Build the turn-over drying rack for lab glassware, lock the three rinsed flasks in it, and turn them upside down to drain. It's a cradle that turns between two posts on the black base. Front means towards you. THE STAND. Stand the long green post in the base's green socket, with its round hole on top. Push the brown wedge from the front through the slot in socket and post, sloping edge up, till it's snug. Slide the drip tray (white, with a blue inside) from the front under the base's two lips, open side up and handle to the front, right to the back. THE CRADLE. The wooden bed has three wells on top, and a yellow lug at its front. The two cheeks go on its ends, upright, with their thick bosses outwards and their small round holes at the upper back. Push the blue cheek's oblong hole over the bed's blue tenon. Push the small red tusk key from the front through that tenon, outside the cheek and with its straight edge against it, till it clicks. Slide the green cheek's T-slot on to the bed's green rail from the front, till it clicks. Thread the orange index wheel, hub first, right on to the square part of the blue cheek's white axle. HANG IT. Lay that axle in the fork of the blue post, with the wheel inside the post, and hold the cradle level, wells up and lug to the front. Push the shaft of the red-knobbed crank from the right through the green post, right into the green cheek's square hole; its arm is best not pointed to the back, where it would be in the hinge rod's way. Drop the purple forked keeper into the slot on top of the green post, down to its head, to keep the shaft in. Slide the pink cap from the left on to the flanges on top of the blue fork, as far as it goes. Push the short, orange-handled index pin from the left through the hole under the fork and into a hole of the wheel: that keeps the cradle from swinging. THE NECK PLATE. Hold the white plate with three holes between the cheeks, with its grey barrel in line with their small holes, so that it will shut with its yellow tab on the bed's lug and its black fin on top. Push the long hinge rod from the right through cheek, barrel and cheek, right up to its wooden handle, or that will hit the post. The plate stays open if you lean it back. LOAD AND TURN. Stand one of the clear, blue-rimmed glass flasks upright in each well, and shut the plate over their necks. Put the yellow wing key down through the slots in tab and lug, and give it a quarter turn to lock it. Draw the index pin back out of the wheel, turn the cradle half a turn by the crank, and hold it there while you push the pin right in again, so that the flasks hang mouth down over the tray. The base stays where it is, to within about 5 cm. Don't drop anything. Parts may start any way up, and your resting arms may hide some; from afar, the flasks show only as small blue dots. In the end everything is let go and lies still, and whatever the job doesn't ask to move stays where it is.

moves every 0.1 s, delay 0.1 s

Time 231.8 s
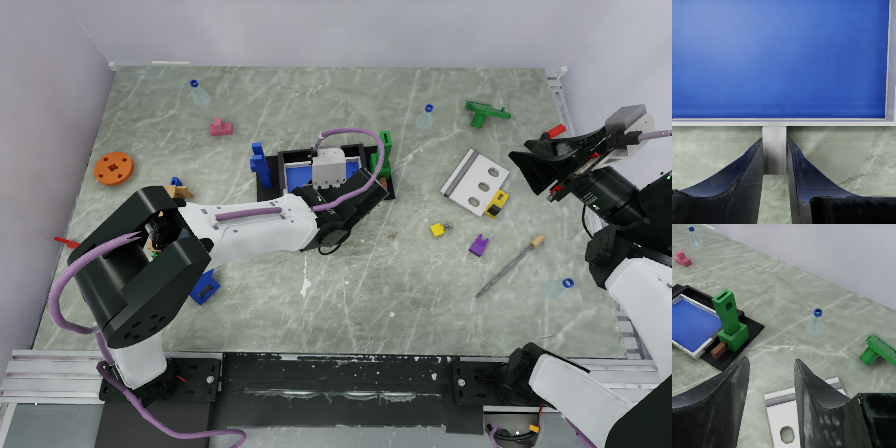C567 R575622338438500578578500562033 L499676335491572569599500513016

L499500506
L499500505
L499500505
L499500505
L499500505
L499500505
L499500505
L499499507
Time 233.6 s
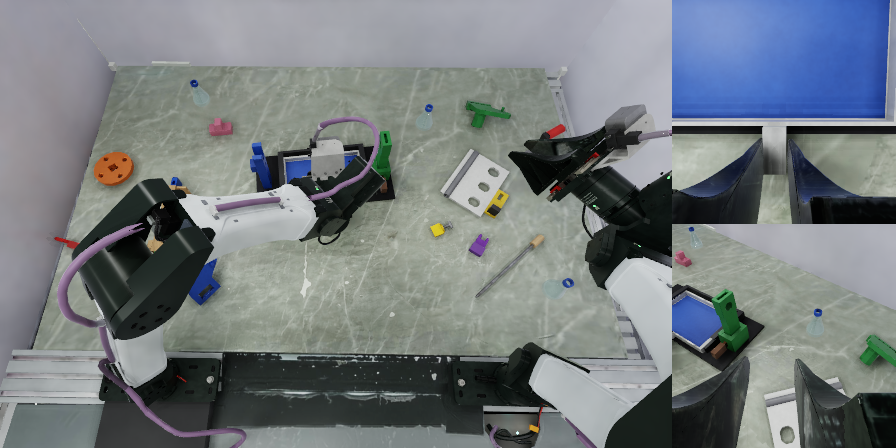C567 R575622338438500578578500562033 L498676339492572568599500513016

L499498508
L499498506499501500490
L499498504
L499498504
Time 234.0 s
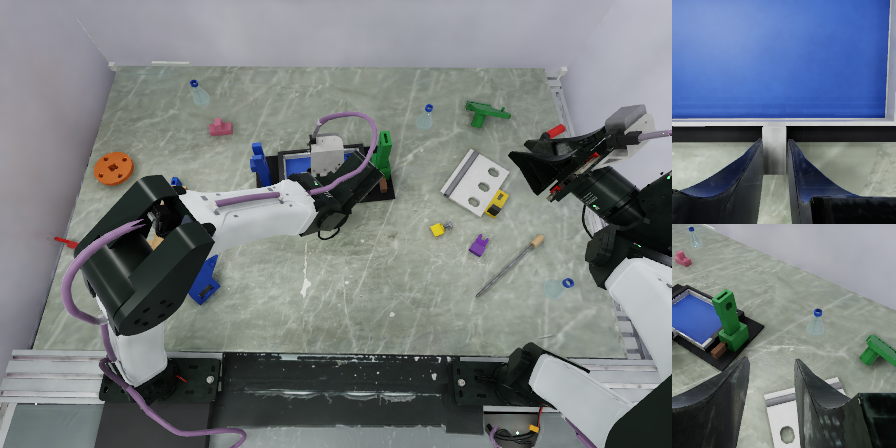C567 R575622338438500578578500562033 L498676341492573568599500512016

L499498504
L500498504
L499498504
L499498504
L500498504
L500498504
L500499502
L500500500500500500490
L500500500500500500540
L499500500500500500540
L500500500500500500540
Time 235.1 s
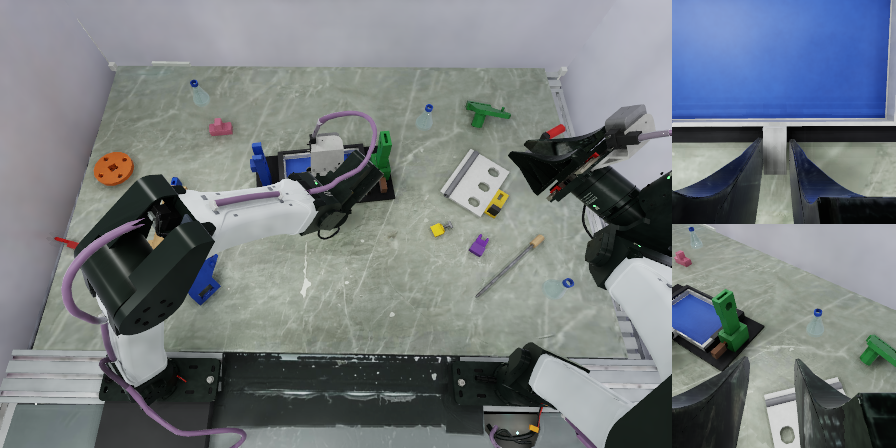C567 R575622338438500578578500562033 L498676341492573567599500512035

L502499499500500500507
L504498497
L505498497
L505497497
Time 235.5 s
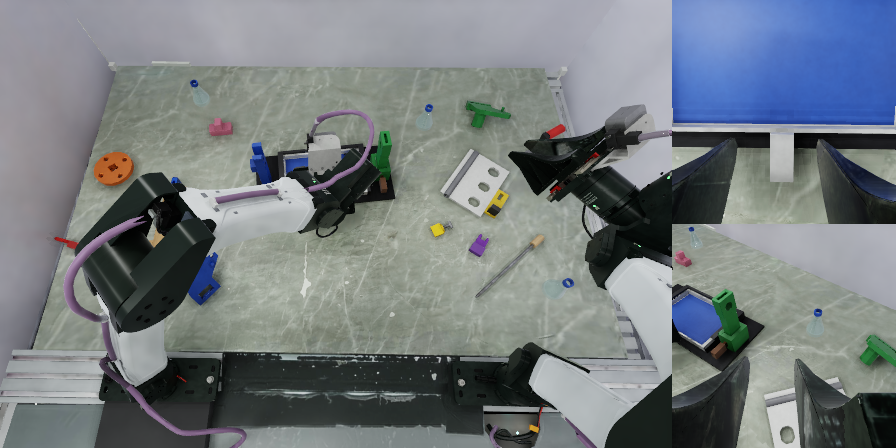C567 R575622338438500578578500562033 L497677341491574567599501513058

L505496498
L506483499502501498500
L507469499502501497500
L507459499502501497500
L507450499503501497500
L501444497501504498500
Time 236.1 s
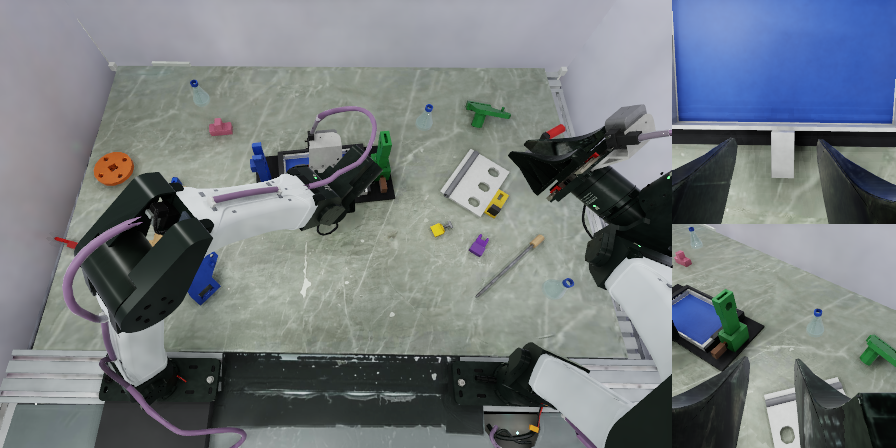C567 R575622338438500578578500562033 L497674341490574566599502513058

L494443494499508500500
L475451486491518507500
L459460478484528513500
L452463476480537517500
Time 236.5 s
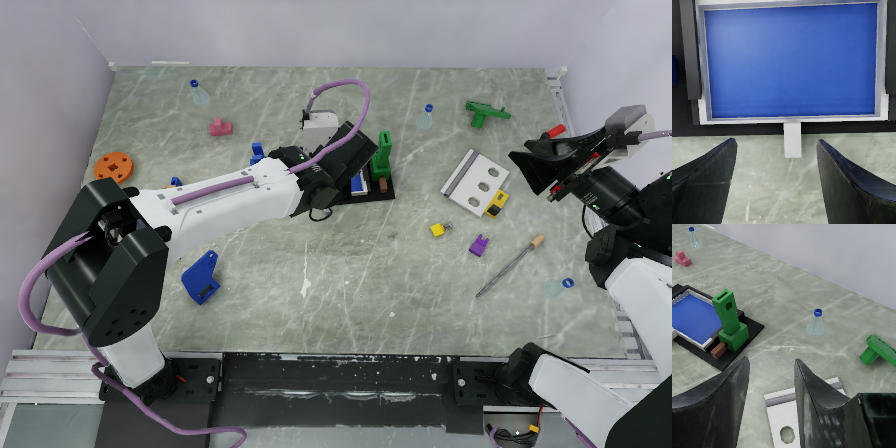C567 R575622338438500578578500562033 L493661342492576565600504507058

L451465476479542519500
L452472473477546520495
L453476471476548520495
L452478470476549519494
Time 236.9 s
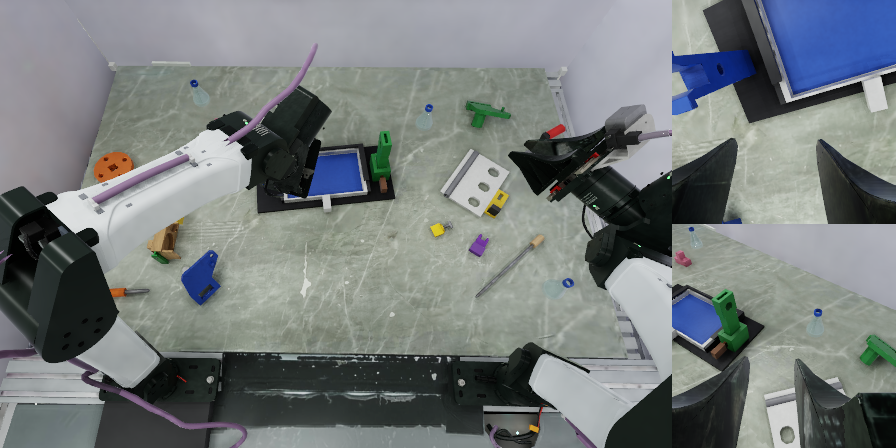C567 R575622338438500578578500562033 L476654339495586550594520474056

L451480469475549519500
L450481470475550519500
L450483472475549519500
L445489468472549520500
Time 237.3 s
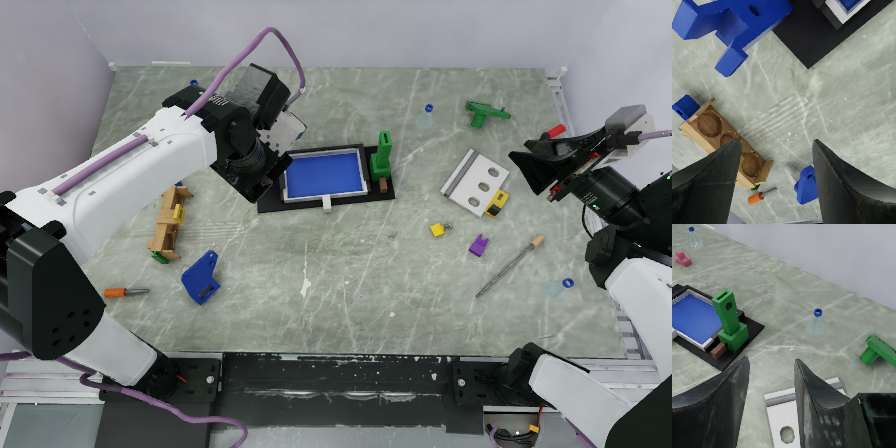C567 R575622338438500578578500562033 L458651334492595530571526435052

L441494464471548521500
L444496467472546520500
L448498469473544518500
L456502477479539515500
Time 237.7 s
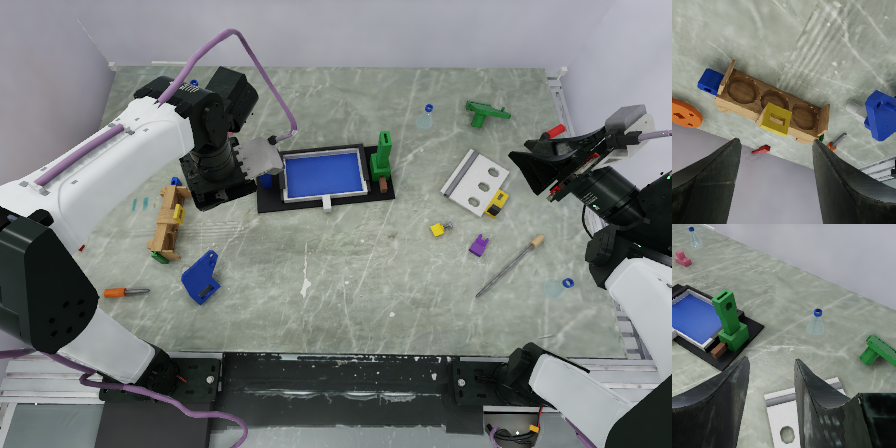C567 R575622338438500578578500562033 L441651328481598511535517408052

L463504485484534513500
L475511492489526509500
L485516498492518505500
L495515500495512501500
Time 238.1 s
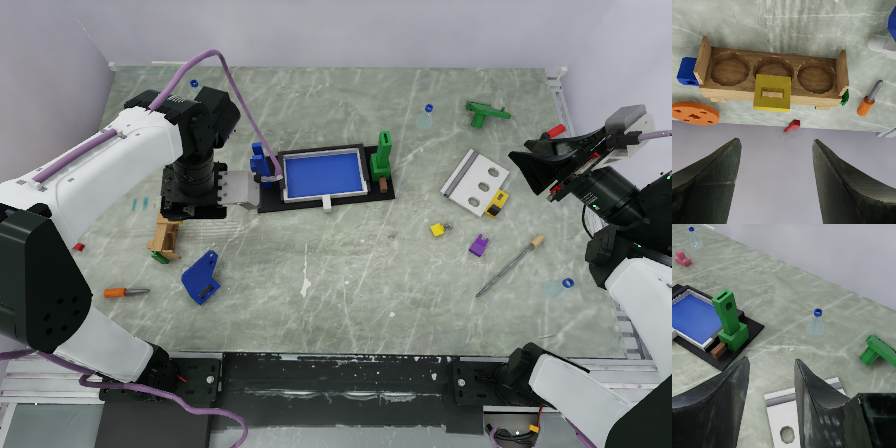C567 R575622338438500578578500562033 L429654325470596501507503400052

L501513500496507498500
L503510497497505498500
L504507494497504498500
L504506492497503498500
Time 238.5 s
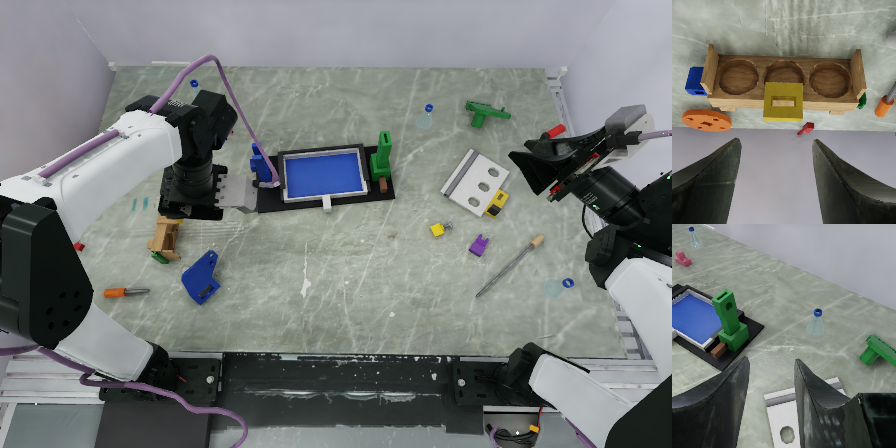C567 R575622338438500578578500562033 L428657327470595502501503400052

L504505492497502499500
L504504492497502499500
L504504491497502499500
L504504491496502499500
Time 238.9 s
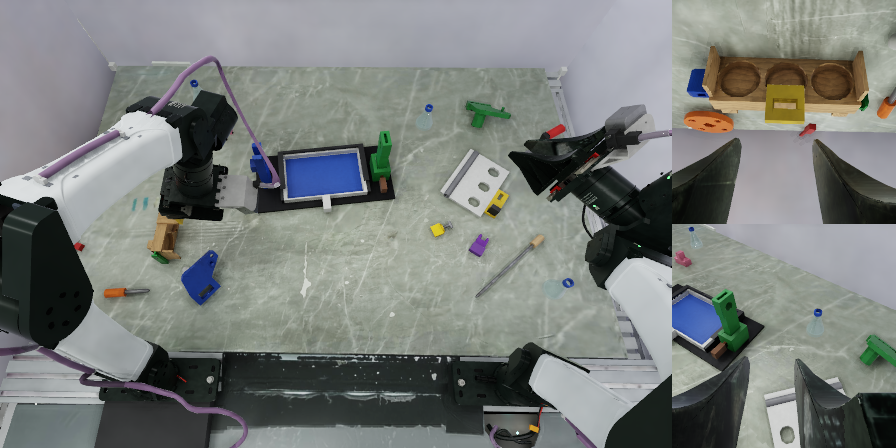C567 R575622338438500578578500562033 L428657327470596503500503400052

L504504491496502499500
L504504491496502499500
L504504491496502499500
L504504491496502499500
L504504491497502499500
L503503492497501499500
L502501495
L502499497
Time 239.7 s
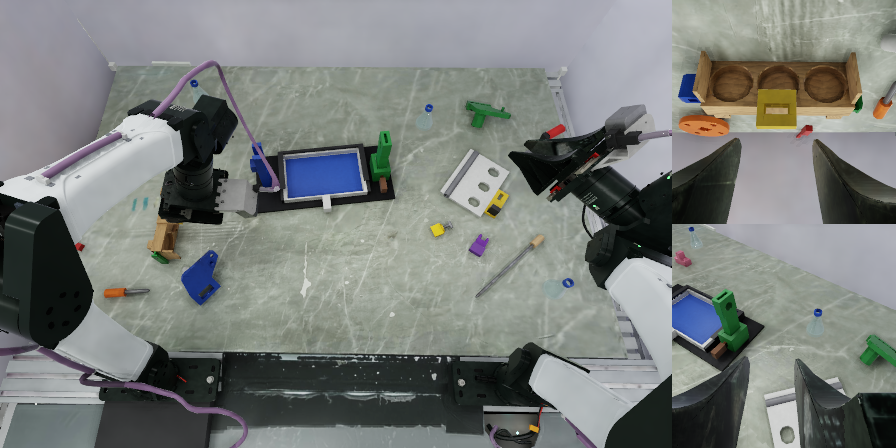C567 R575622338438500578578500562033 L428658326470596501500501400052

L502498497
L502498498
L502498497
L502498498
L502498498
L502498498
L502498498
L502498498
L501498498
L501498499
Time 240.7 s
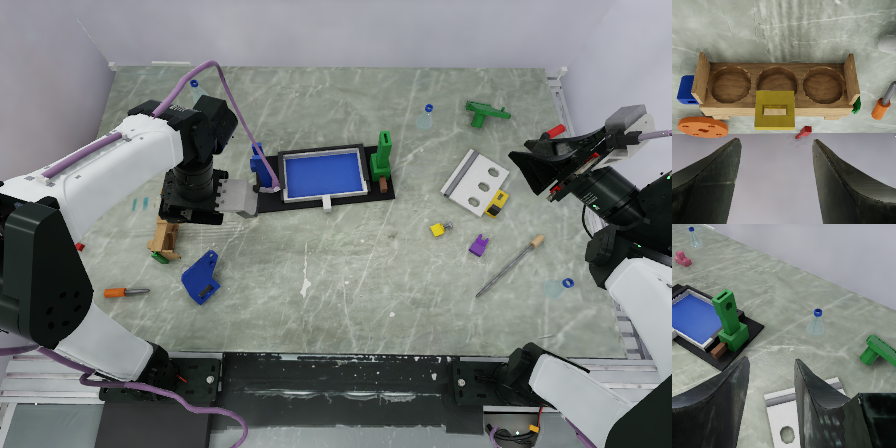C567 R575622338438500578578500562033 L428658326471596500500500400052

L501498499
L501498500
L501498500
L500505501
L499511501501501499500
L499511501
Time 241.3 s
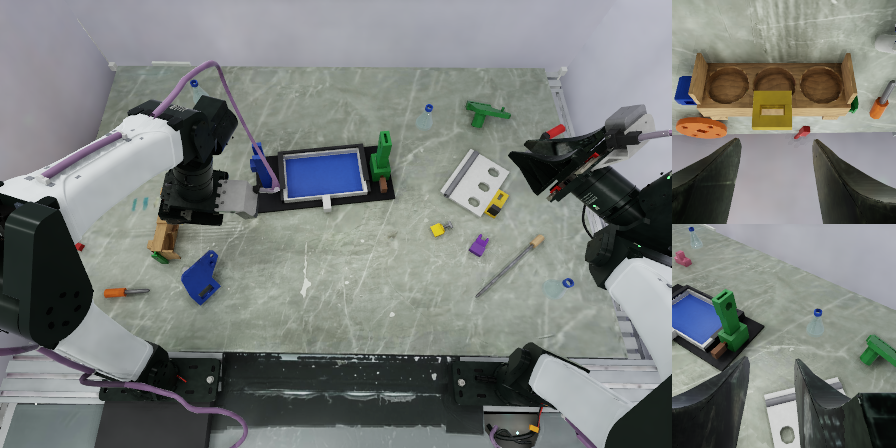C567 R575622338438500578578500562033 L428658325471596499500499400052

L499515502501502499500
L500514506503502498500
L499515506503502498500
L500512506503501499500
